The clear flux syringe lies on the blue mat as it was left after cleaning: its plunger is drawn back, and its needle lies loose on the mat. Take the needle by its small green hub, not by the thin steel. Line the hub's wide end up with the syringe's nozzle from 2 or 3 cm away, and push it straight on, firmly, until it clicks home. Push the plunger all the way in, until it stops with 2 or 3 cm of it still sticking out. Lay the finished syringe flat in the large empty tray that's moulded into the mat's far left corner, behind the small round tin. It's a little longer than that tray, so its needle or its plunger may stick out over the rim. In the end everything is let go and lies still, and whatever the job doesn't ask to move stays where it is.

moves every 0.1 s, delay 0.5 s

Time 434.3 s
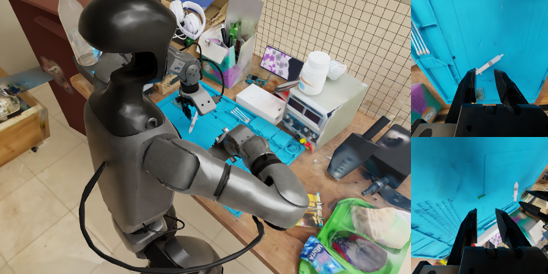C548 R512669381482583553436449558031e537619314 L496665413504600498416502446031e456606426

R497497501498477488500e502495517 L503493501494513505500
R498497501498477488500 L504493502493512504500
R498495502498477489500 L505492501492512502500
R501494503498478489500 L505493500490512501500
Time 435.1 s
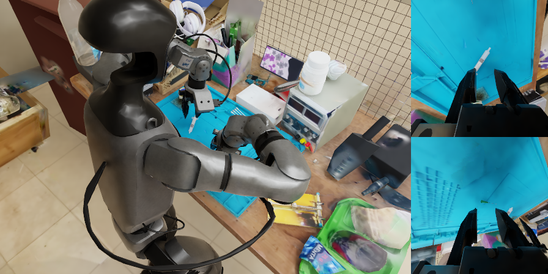C548 R512670380481590538405473517031e539615325 L494665412481597482407476471031e459604426

R502497500495478490500 L509493498488510494500
R502497500494478489500 L509493497488510492500
R502497501494479489500 L510493497488510492500
R502496501493479489500 L510492497488510490500
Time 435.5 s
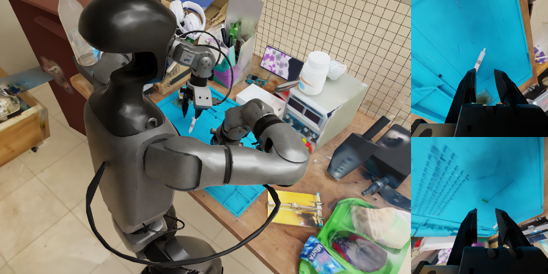C548 R512669380482594528402483492031e539612332 L493666412475593471405471487031e459606426

R502496501492479489500 L510492498488510490500
R503496501492479489500 L510492499489510488500e504500499
R503496501491480489500 L510492499489510488500e505499499
R505496502491481488500e482476526 L507493499490509488500
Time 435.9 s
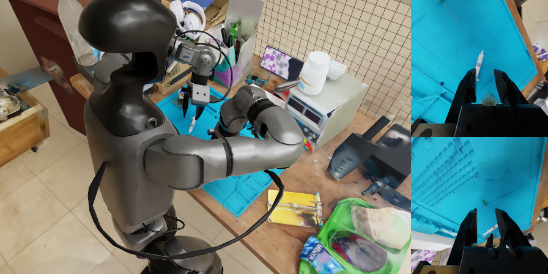C548 R512669379486598516406492468031e537609340 L494667411475588460404473500031e459608426

R505495503491482487500e478472527 L507493499491509488500
R505496503492485488500 L505493500493507490500
R503498502493488491500 L507492500495506490500
R505497503497493493500 L508491499497504492500
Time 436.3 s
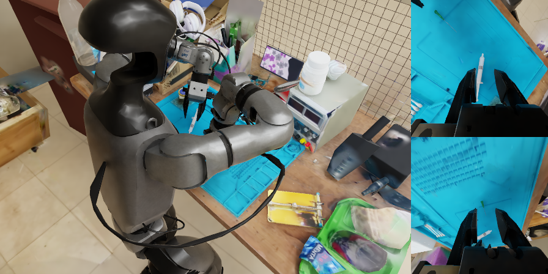C548 R512669379493600503416495446031e533605349 L495667411478584451403483514031e459611426

R505496504500496495500e493490505 L508491499499502494500
R504495504501499497500e496491502 L508492499499501496500
R502496504 L508493499500501497500
R500496503 L508493499500501496500
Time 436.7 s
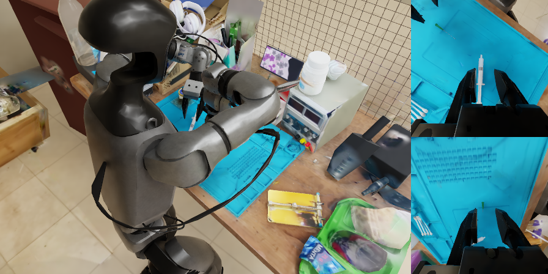C548 R512668379505599491427497432031e527599356 L494667411481581445403493523031e459612426

R500496503 L507493499500500497500
R500497503 L506493500500500497500
R500498501 L505495501
L503497501
